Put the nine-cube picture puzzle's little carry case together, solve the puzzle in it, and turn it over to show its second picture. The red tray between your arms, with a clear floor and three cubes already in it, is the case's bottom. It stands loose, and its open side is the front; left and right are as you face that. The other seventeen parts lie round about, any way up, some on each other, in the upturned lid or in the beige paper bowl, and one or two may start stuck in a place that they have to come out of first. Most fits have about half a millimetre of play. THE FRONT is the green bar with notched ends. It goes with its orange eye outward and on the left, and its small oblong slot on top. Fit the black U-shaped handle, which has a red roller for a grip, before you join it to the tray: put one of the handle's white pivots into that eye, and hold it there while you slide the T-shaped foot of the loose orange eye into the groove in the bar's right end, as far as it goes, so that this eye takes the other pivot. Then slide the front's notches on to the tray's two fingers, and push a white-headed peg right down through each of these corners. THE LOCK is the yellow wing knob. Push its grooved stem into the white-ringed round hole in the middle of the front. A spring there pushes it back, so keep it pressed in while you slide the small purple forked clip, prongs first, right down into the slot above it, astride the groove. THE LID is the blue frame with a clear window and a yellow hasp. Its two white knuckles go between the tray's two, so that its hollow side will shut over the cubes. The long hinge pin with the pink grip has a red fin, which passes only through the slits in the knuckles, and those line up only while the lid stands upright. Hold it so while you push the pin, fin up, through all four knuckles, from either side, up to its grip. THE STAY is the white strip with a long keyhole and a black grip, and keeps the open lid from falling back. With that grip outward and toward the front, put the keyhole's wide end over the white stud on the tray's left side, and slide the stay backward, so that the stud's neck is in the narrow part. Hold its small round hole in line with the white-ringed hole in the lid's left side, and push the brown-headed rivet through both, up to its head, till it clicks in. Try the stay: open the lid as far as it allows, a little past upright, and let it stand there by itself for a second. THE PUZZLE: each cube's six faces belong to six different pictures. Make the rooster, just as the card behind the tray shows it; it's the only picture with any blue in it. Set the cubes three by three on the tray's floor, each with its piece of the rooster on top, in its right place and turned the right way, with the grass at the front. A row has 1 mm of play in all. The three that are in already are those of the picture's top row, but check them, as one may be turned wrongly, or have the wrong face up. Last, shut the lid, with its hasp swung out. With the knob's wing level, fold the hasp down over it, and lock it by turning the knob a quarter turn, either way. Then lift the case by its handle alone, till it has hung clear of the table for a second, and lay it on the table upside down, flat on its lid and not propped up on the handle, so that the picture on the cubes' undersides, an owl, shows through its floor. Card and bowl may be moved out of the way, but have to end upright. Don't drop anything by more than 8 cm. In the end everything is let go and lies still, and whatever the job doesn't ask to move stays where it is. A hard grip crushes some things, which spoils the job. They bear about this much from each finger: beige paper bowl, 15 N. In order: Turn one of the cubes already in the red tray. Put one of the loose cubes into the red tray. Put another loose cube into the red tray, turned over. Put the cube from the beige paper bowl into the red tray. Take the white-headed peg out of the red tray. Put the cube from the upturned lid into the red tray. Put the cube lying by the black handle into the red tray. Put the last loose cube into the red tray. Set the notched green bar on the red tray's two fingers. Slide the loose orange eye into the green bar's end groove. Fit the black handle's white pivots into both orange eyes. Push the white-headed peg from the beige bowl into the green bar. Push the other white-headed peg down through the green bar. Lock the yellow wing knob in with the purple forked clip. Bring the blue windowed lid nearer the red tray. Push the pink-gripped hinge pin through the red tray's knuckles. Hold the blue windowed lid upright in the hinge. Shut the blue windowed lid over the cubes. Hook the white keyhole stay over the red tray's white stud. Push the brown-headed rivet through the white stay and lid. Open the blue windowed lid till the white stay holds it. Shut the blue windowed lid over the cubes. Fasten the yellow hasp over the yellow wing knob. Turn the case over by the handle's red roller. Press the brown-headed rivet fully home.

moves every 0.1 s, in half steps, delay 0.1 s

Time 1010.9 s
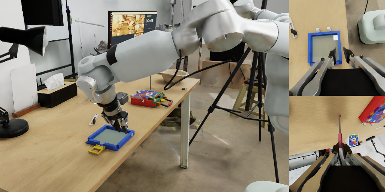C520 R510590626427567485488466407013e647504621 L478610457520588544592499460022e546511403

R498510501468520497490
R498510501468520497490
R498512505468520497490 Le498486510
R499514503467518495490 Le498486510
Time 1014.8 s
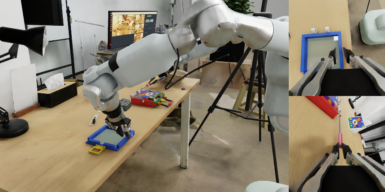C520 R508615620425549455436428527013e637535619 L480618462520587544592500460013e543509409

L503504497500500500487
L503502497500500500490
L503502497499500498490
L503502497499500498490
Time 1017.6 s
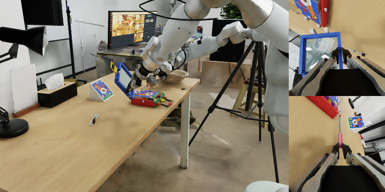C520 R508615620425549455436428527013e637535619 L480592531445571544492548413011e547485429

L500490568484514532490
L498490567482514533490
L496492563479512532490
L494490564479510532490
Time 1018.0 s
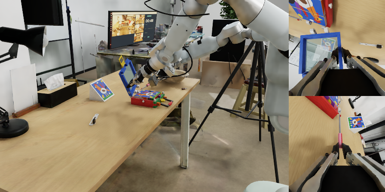C520 R508615620425549455436428527013e637535619 L481592543435564542475535409011e546483444

L493492538489506518490e498514543
L494494534490504516490e493522528
L490494535489502518490
L502492552489506520490
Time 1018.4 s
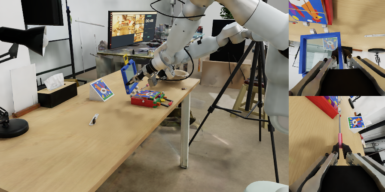C520 R508615620425549455436428527013e637535619 L480592553427557539465518408011e546485457

L496492526494502511490
L492496517495502509490e487528500
L490496518493502510490e481534498
L498500521495500509490
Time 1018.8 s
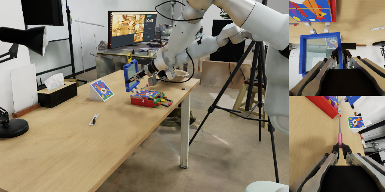C520 R508615620425549455436428527013e637535619 L480592558424553537462510408011e546488463

L498494521495500509490
L498494519495502509490e490526502
L493494514495500509490e483534492
L498500514497498503490
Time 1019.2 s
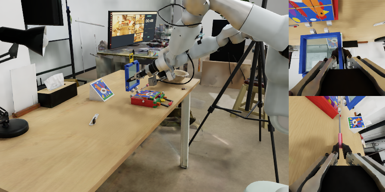C520 R508615620425549455436428527013e637535619 L479592561421549536460503408011e545492465

L499496518497500503490
L496494511e494514496
L495494504e491514489
L497498499
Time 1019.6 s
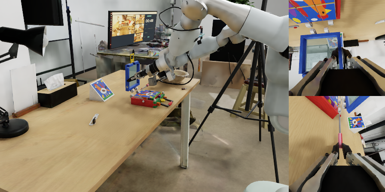C520 R508615620425549455436428527014e637535619 L480592563420549536460501408011e543495465

L498494501
L496494502
L496494502
L498496501
hold
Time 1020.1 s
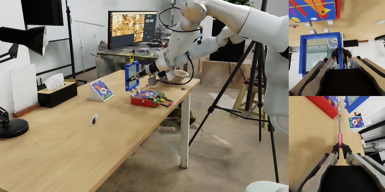C520 R508615620425549455436428527014e637535619 L479592563420549535460501408011e543496464

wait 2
L499502498505500497490
L497506495509500496490
L498512492509500496490e480530461
L501514493508502494490e479536459
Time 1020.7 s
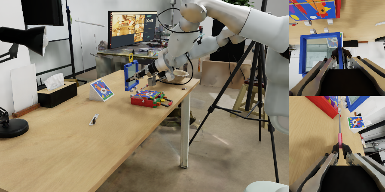C520 R508615620425549455436428527014e637535619 L478591562421548538460506409011e542498461

L503518492509500491490
L500512496510500493490
L502512499507500497490
L502516499e491528484
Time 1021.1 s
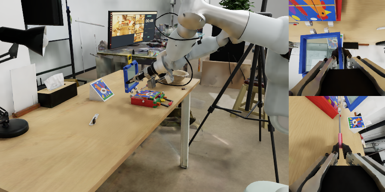C520 R508615620425549455436428527014e637535619 L478594561423549540461514409011e539503455

L502512499e491526484
L498508492
L499500498496500502490
L503498503493502503490
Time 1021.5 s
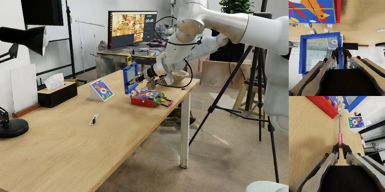C520 R508615620425549455436428527014e637535619 L478595560422549540461513409011e538506454

L503498505490502502490e501506506
L500496504493500503490e498508505
L500498504495498503490
L503500505493500503490
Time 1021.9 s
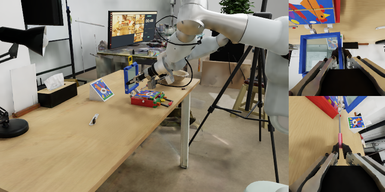C520 R508615620425549455436428527014e637535619 L479595561421549538460507408011e538506456

L503498505491500504490
L503496505491500504490
L500502504e496516500
L498510501e494526492
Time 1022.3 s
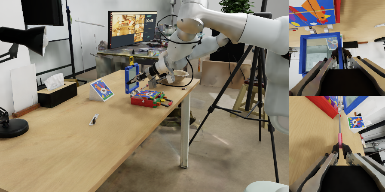C520 R508615620425549455436428527014e637535619 L479595562420549535460501408011e539506459

L500518500
L501516502
L501508502
L501504502
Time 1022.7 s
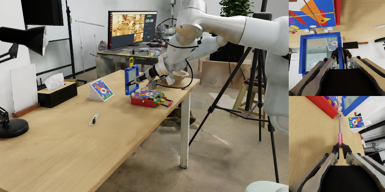C520 R508615620425549455436428527014e637535620 L479597562420549535460502408011e538509458

hold
hold
R497500493502502499490 L504502498
R493500485 L505504497
R497498484 L505504497
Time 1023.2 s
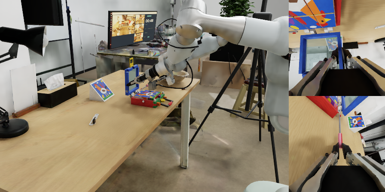C520 R508615619425550456436428527014e637535620 L479598562420549535460502408011e538510458

R498500486 L505504497
R497502488502502499490 L505504497e495514489
R494500487e510512502 L505504497e494518487
R495500485e510514502 L505506497
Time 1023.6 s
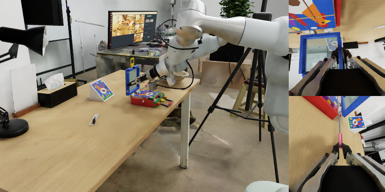C520 R507615617425551457436428526014e638534620 L480598562420549535460501408011e537511457

R492498484500502500490 L504502500
R495500485
R497498488
hold
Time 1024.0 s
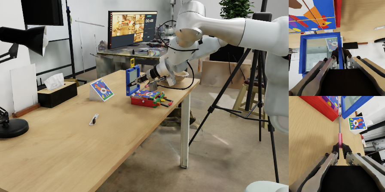C520 R506615614425551458436428527014e639535620 L480598562420549535460501408011e537512457

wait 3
R499498498
R498498496
R498498496
R498500496
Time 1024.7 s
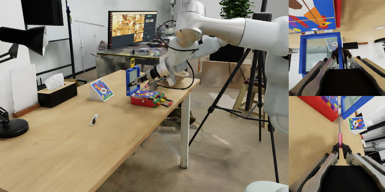C520 R506615614425551458436428527014e639536620 L481598562420549535460501408011e537512457

R498500496 Le496512491
R497500495e502514499 Le496514491
R497500495e504516498
R497500493
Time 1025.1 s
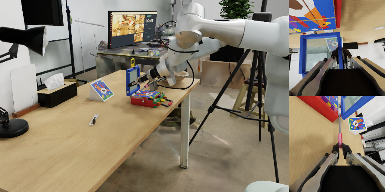C520 R505614613425551458436428527014e639536620 L481598562420549535460501408011e537513456

R497502493
R498500490
R497500488
R494500487 Le496514491
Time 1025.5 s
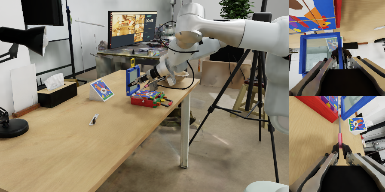C520 R505615612425551458436428527014e640537620 L481598562420549535460501408011e537514456

R495500489 Le498516490
R495500489
R496500491e499510498
R497500493e499510498
